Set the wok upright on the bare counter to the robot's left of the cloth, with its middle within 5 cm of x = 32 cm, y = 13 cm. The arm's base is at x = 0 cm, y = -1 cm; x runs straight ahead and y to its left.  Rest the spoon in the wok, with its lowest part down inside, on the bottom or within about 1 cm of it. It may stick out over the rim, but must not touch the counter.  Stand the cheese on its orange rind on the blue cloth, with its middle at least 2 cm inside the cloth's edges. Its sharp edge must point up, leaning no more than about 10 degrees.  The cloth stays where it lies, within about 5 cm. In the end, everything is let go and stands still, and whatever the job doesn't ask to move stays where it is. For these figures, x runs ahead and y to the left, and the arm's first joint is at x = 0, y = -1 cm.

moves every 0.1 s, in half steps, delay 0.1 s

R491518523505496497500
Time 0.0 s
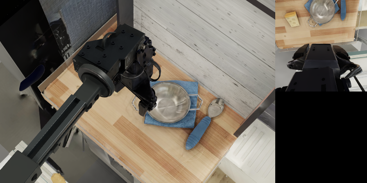C568 R495650310502599488430510571056

R482538545511492493500
R478540548511490493500
R474546549509490496500
R475556551509490496500
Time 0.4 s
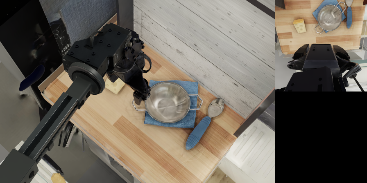C568 R493654319510600500428507569056

R471562554509488496500
R477546534502492500500
R480550531503492497500
R482560539509492494500
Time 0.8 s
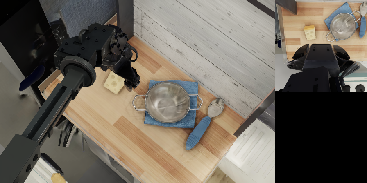C568 R489661326513599508424504565056

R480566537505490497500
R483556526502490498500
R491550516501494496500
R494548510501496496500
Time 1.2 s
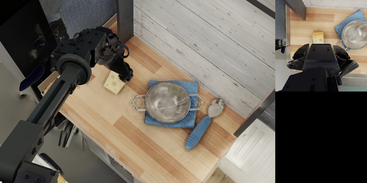C568 R486669334515597518422501562056

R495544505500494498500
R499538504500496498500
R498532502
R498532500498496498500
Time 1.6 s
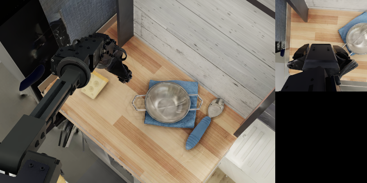C568 R485674335517596522420500560056

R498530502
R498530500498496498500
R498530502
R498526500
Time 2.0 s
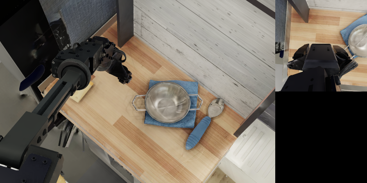C568 R485677336517595525419500559056

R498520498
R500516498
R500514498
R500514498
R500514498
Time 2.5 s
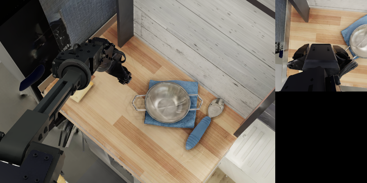C568 R485678337517595524419500559056

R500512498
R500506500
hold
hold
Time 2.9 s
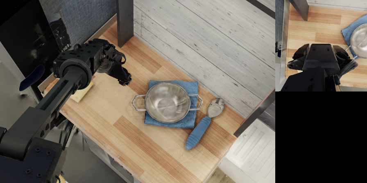C568 R485679336517596523419501559056

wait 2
R518498496489508498494
R535494490479516499494
R555492488475520500489
R563492488477520499492
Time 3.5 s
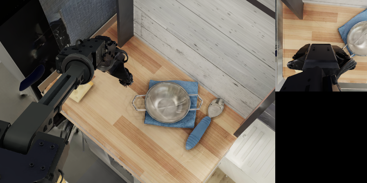C568 R488680335519597512421507562050

R553496488484516500495
R543498490487514499492
R539498491485514499492
R537498492488514501500
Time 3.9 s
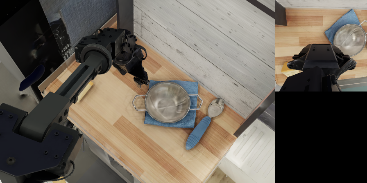C568 R496679333520598499427515567039

R533500492490512500500
R527498492492508500500
R523500493492510500500
R521502493489510498500
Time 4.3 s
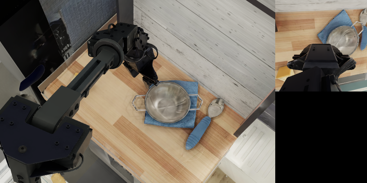C568 R501680332520598491432521570036

R519504492488512501500
R519504492488512501500
R517504494490510500500
R513502495494506499500
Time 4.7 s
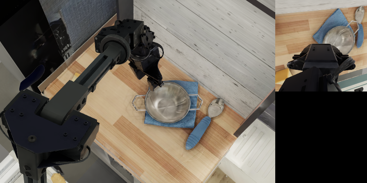C568 R504681331519596482436526572036

R510498498
R507496496
R505496497
R507496496
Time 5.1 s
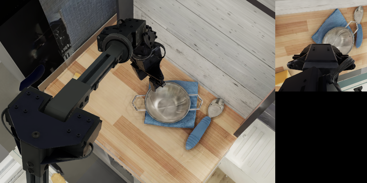C568 R504681331519596481436527572036

R507496496
R506496499
hold
hold
hold
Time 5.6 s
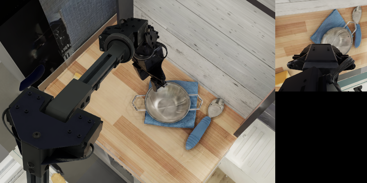C568 R505681331519596481437527573036

hold
R501518496
R504536491
R504540491
R502534489
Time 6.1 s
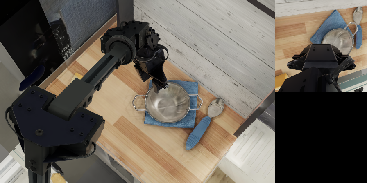C568 R506684331519596481438527573036

R501522494
R501516496
R500512498500500500464
R497508497500500500464
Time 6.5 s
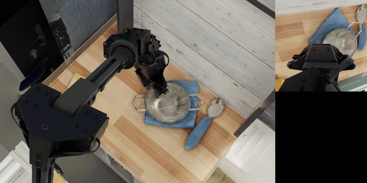C568 R506688330519596480438528573022

R500504498500500500478
R498504498
R498504498
R498504498
R498492498
R498482498
R498464500
R500448502
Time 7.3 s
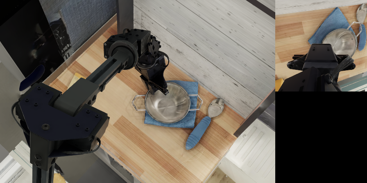C568 R506688329519596479438528573005

R498460502
R501468506508500498496
R502472510508500498496
R502472510508500498496
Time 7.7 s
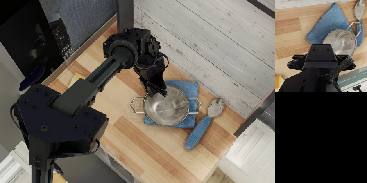C568 R506686327518595475438530572005

R502474508508500498496
R504472507508500498496
R503480505
R501490504
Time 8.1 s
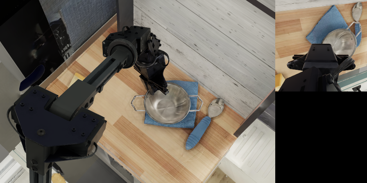C568 R506684328519596478438529572005

R498496502
hold
hold
hold
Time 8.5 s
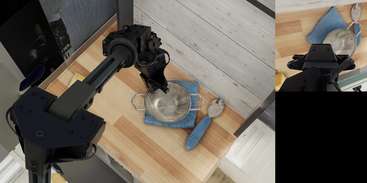C568 R506683328519596479438529573005

hold
R482494510500486500496
R462490521500472500496
R444492531500470500496
R429500539500472498496
R427504539498474498496
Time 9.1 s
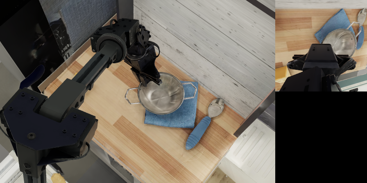C568 R500681332521596482429528564005

R428510537498474498496
R430514536498474500496
R436518533498476500496
R456518522498484498496
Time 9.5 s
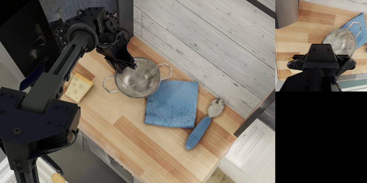C568 R486680340524596488418527551005

R467528516496482499496
R472538513496480499496
R476540510494482499496
R484540504494488499496
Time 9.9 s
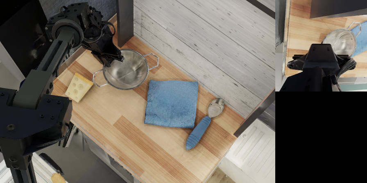C568 R481681343525596491414526544005

R492542500494494499496
R497540497494496499496
R497540497494496499496
R497538495493496497496
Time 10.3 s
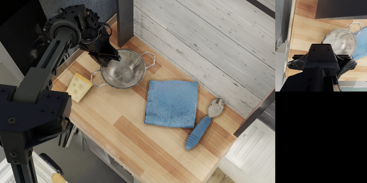C568 R480684344525597492413526542005

R497538495493498497496
R497538497494496499496
R497534495494496499496
R496528493493498497526
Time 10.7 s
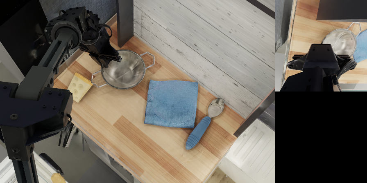C568 R480686344525597492413526542005

R496526493493498497526
R498526492494498499519
R496526493494496499500
R497524495494496499500
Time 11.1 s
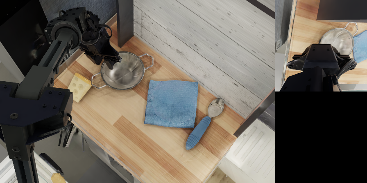C568 R480686344525597492413526542029

R497520495496498499500
R499512496
R500506498
hold
